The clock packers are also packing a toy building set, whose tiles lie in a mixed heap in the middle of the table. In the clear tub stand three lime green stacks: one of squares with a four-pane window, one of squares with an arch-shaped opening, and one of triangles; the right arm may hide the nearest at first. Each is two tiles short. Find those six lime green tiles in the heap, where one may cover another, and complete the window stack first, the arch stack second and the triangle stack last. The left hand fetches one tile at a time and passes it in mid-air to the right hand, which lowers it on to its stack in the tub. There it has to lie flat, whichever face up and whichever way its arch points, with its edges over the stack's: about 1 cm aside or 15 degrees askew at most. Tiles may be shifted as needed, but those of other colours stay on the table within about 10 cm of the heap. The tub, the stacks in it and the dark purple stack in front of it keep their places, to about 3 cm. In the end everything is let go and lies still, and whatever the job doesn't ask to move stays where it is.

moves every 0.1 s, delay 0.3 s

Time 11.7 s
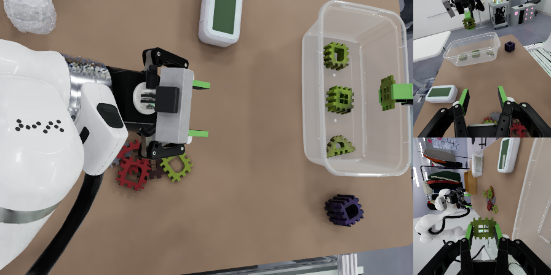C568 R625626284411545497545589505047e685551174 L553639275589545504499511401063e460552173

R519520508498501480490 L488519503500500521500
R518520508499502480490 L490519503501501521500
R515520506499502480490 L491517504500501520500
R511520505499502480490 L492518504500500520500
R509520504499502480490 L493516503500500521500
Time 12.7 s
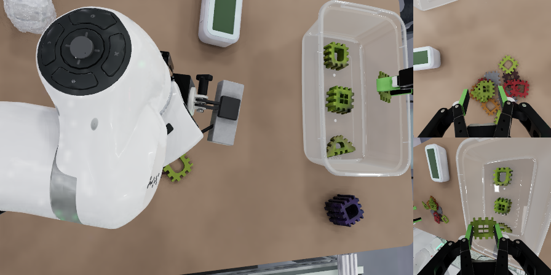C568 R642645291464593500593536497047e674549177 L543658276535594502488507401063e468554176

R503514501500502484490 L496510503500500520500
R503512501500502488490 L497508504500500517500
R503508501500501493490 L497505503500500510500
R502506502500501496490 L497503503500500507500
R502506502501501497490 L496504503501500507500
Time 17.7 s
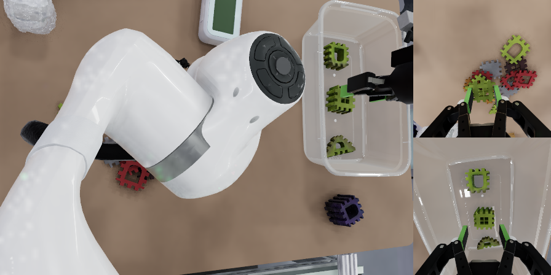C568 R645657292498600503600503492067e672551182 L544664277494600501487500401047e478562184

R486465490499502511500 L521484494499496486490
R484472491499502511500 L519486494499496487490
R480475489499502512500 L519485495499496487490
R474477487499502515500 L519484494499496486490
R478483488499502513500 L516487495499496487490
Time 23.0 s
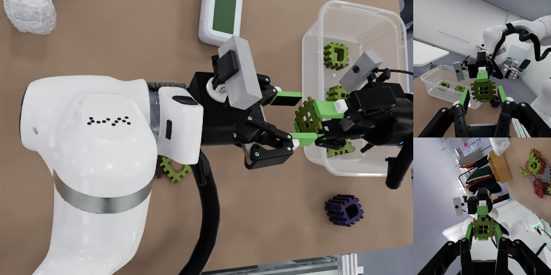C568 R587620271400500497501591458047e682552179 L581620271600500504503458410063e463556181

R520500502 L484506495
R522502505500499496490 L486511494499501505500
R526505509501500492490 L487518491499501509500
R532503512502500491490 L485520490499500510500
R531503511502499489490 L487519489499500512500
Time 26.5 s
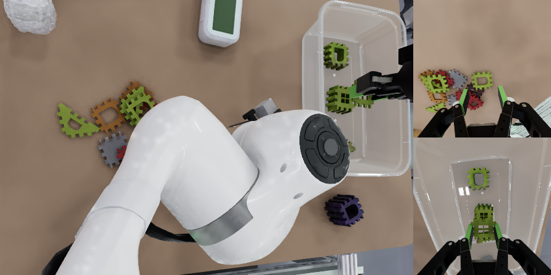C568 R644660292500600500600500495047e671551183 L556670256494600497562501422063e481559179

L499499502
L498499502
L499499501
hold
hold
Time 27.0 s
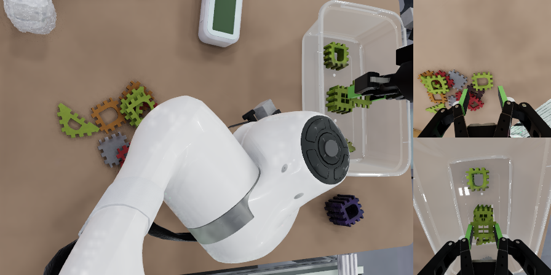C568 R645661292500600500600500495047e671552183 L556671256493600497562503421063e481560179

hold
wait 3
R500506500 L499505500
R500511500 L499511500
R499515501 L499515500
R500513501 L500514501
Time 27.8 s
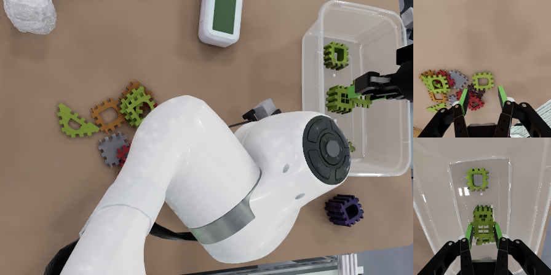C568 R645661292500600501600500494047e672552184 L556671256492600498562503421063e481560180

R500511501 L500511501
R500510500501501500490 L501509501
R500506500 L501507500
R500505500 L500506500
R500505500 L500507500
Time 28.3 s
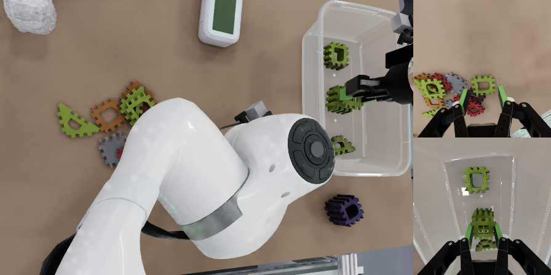C568 R645668292500600501600500494047e673554186 L555677256492600498562503421063e482561181

R500506500 L500507501
R500507501 L501507501
R500506501 L501506501
R499504501 L501505500
L501503500
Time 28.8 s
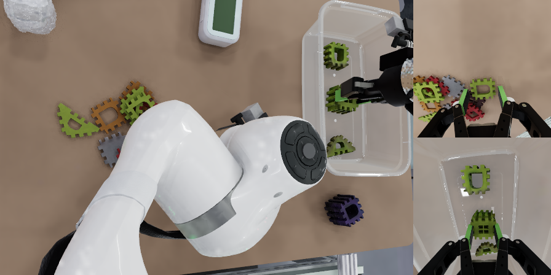C568 R645671292500600501600500493047e674555187 L555679256492600498562503421063e482562182

hold
hold
hold
R500500500500500501520 L500501501501500499460
R500500500500500501520 L500501500501500500460
R500500500500500500520 L499501499500500500460
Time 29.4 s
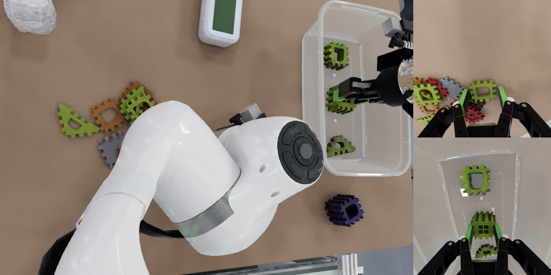C568 R645672292500600501600500493047e674555188 L555680256492600498562503421063e483562182

R500500499500500500513 L500499500500500500460
R500488499 L500489501500500500460
R501476499 L502477500500500499460
R500456499500500502500 L506462501500500497460
R499446498499501504500 L509456503499500496490
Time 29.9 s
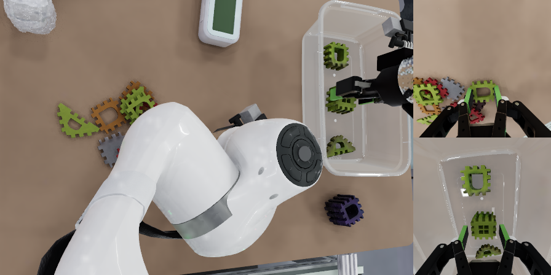C568 R644671292500600502600501493067e674554186 L555680256492600499562504422047e482561181

R497442496499502508500 L512459507499501492490
R494444495499502510500 L515464509499501490490
R485450491499503514500 L515470510500501485490
R478454488498503516500 L517472511500502483490
R470464484498504518500 L515475510500502481490
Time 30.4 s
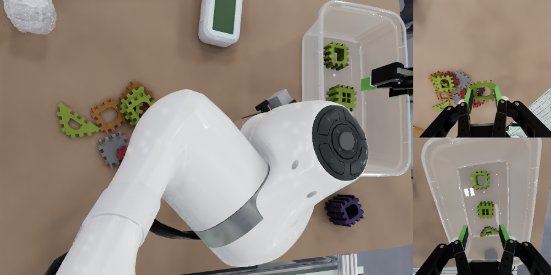C568 R643644292490599502599510490067e669549177 L560659260503600499562498421047e479557177

R467472482498504519500 L515478508500501480490
R467483481499504519500 L514480506500501480490
R468489483499504517500 L512482505500502481490
R479495489499503511500 L508488503500501488490
R479496490498502512500 L508488504501501487490
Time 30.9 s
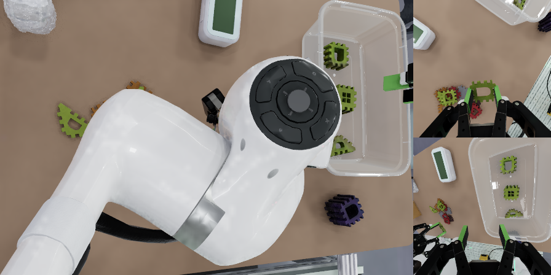C568 R628626284458591499589541482067e660545168 L568645266536593501556479420047e473554174

R475495488497503517500 L511484504501501483490
R471495485497504520500 L511482504501501478490
R471496487497504519500 L509485503501501479490
R473496490497504519500 L511485502501501479490
R477496492496503519500 L510485502502501480490
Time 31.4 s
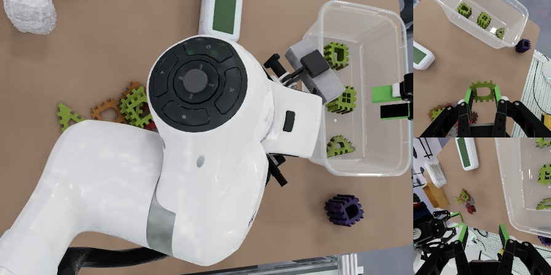C568 R615623277434575498573563473067e651544163 L573637269562579501546465419047e470553173

R478496494496503519500 L509486502502501480490
R477496495496502519500 L510487500501501479490
R479498496496502519500 L509488501501501479490
R480499497496502520500 L507489502502500479490
R482499499495502520500 L507490501502500480490
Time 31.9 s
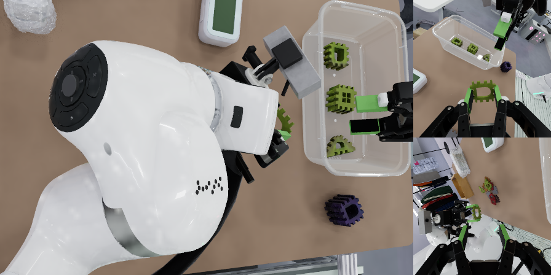C568 R601621272412548497546581463067e654544165 L579629270586551502530454417047e466553174

R484499499495502519500 L507490500502500480490
R485498500496501516500 L506490500502500481490
R485499500496501514500 L505491501502500483490
R485500501497500511500 L505492500501500487490
R488501501498501509500 L505493501500499490490
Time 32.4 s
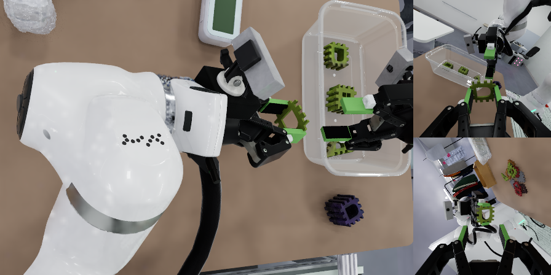C568 R592620271401515496515587454067e670547172 L582623271598517503512450414047e463555179

R494501502499501505500 L504495501500499494490
R494500501 L503496500501500496490
R493500501500500501500 L502496500
R492500501 L503495501500500497490
R493501501 L502497501
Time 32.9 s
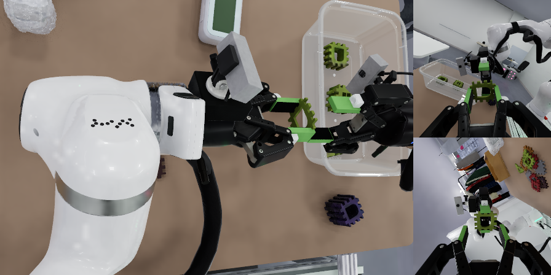C568 R587620271400501496503587450067e680551178 L584621270600502503504450414047e462558183

R493500501
R493499500
R496500500
hold
hold
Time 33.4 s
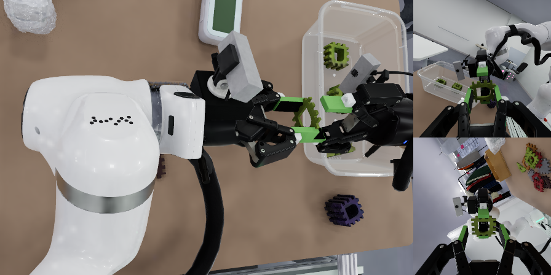C568 R583620270400500496502587450067e680552179 L585619271600500503503450414047e461558184

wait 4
R499500500500500501460
R498500500500500501460
R499500500500500500460
R500500501500500500460
R500500501500500500460
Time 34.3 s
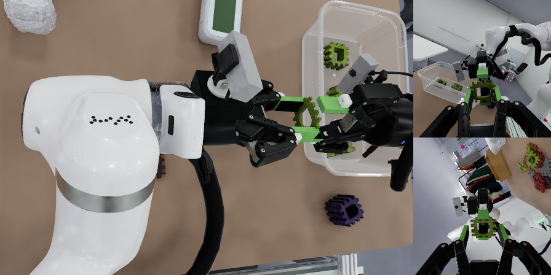C568 R583620270400500496501587450054e680552179 L585619271600499503503450414047e461558184

R500500501500500500460
R500500501500500500460 L500500500500500501516
L500500499500500501516
R512501500 L489501499500500501516
R523500500 L477502499500500501510
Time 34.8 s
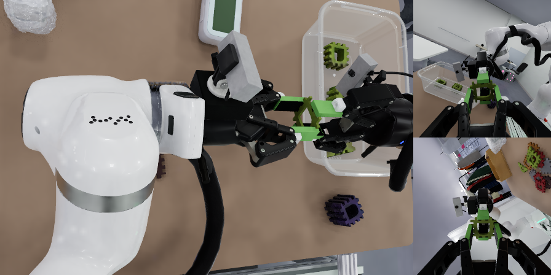C568 R583620271400500497501587450047e681552179 L585619271600499503503450414047e461558184

R534499503500499499490 L469504500
R535500505500499498490 L470507500500500502500
R534501507501499497490 L472509501500500503500
R521500504 L481505500
R519501510500499497490 L483508501500501504500
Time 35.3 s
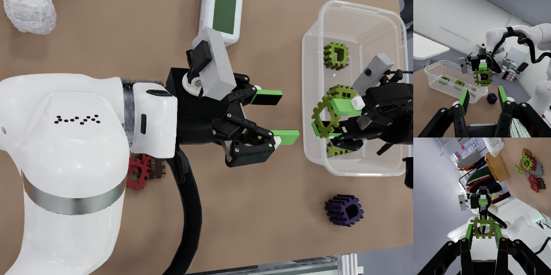C568 R595620273400502497503587450047e684553178 L574621271600501504504450414063e459556181

R520503516501499494490 L483514503499501506500
R529503523502500493490 L477516505499500507500
R527503523502499492490 L478517505500500509500
R523506524503499490490 L481518504500500511500
R517504523502499490490 L486515505499500511500
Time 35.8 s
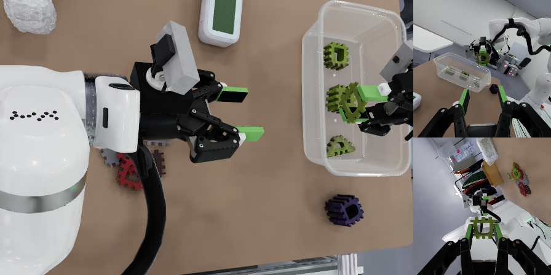C568 R608621281401510497510588453047e689555180 L564627273600509504508450414063e457554179

R519503522503499488490 L486516505499500513500
R522505523504498486490 L484518506499500516500
R517502519503498488490 L487512505499500513500
R516504518502498488490 L488513505499500513500
R521508521504498484490 L485519506499500517500
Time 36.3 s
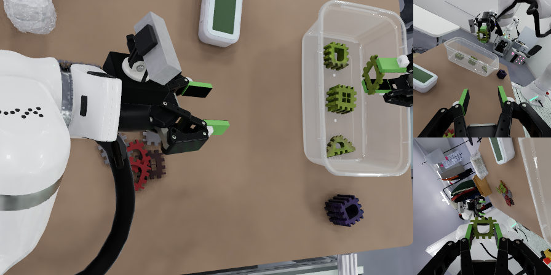C568 R619624293405531497530587459047e691559184 L555636276595531504520451415063e457554177

R516503517503498489490 L489512504500500513500
R513504515502498489490 L491509503500499513500
R518513517503497484490 L488517503499499517500
R521513522504497480490 L487520504499499521500
R516513519504496481490 L490517505499499520500
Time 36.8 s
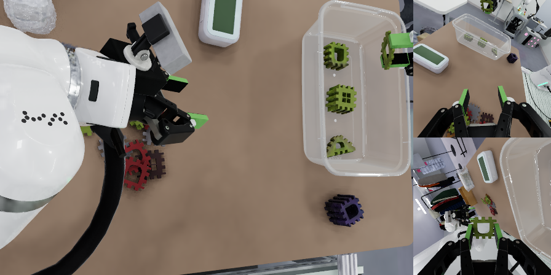C568 R628627302414551497549580466047e689561189 L549642278585552504531456416063e459553175

R516519514503496481490 L490518504499499521500
R515520513503496481490 L492517504499499521500
R511519510503495481490 L493516505499499520500
R510519509503495481490 L493516504499499520500
R509519506503495481490 L494515503499499521500
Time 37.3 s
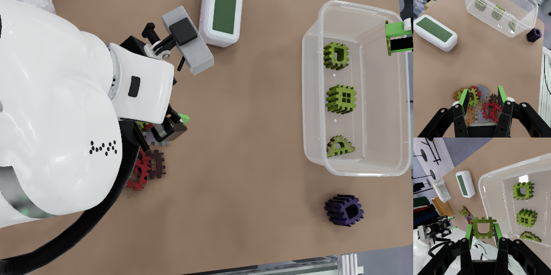C568 R637636312438578497577560477047e685564195 L544652279560580503546468417063e463553176

R507518505503496481490 L495513503500499521500
R505517503502496481490 L495511503500498521500
R505516501501495481490 L495512503500498521500
R505515501501496483490 L497510503500499520500
R505514501501496485490 L498510503500499518500
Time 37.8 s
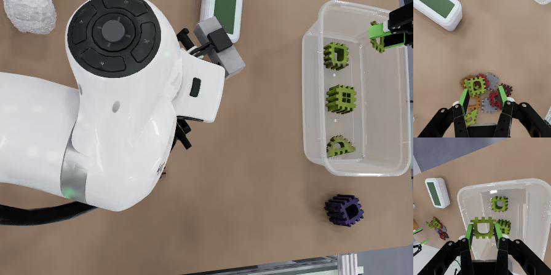C568 R641647315469595498594531488047e678565199 L541660279528596502556485419063e469556179

R504512500501497488490 L497509503500499515500
R503511499500498491490 L497508503500499513500
R502506500500499495490e505504503 L498504502500499508500
R503505500500500497490e509505503 L498503502500499505500
R503505500500500498490 L497503502500499504500
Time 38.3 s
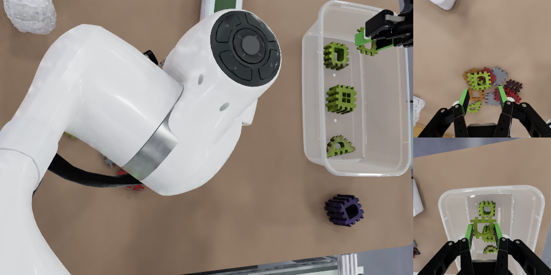C568 R642654315493600499600507496047e673565201 L540665279498600501559502419063e476561184

R502506499500499497490 L498504502500500505500
R499506499 L501504501500500504500
R500506499 L499504501
R502506500e509504502 L498504502
R501503500e509504501 L498502502
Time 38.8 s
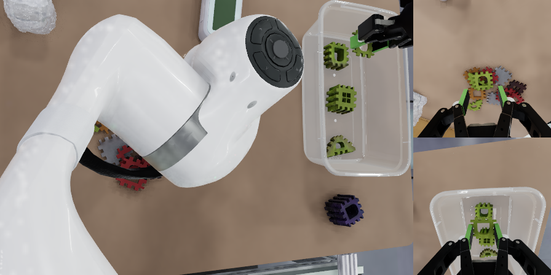C568 R643657316498600499600502497047e674567202 L540667279491600500559505420063e478563186

hold
R501497499
R500497498
R501498498
hold
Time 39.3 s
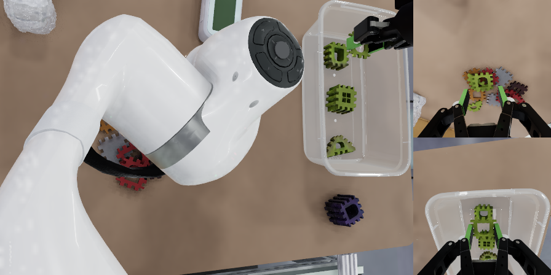C568 R643659316498600499600502497047e676568203 L540669280490600500560505420063e479564187

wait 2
R500506500 L500505500
R499513500 L499510500
R500518501 L499513500
R501518502 L499512501
R500514502 L499509500
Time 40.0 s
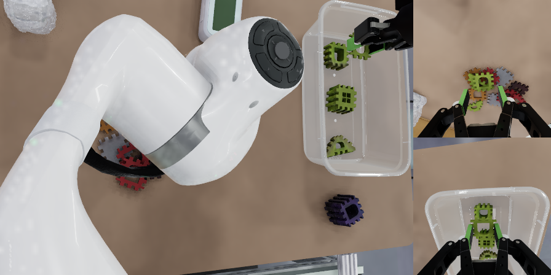C568 R643661315498600499600502497047e676569203 L540670280490600500559506420063e479564187

R499513502e507507504 L500509500
R500513501e508507504 L500509500
R501512501 L500508501
R501507501 L499504500
R499504502501501500490 L500503500
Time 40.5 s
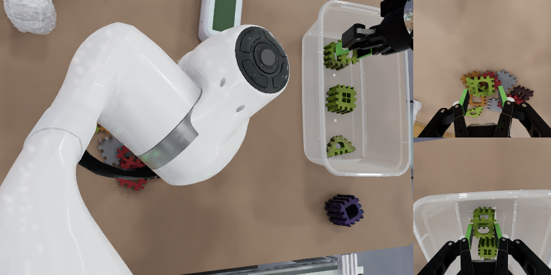C568 R643669315498600499600502497047e678571205 L539675280490600500559506420063e480565188

R500506501 L500504500
R501508501 L500505500
R500508501 L500505500
R500507502 L500505500
R500506502 L500504500
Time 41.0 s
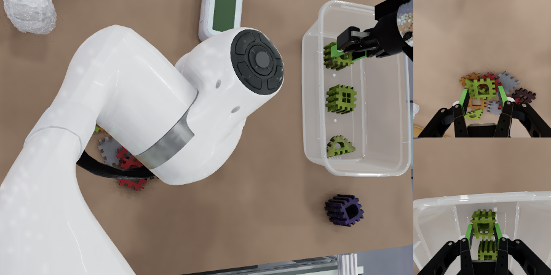C568 R643672315498600499600502496047e679572206 L539677280490600500559506420063e480566189

R500503502e505505502 L500503501
Re505504501
hold
hold
hold
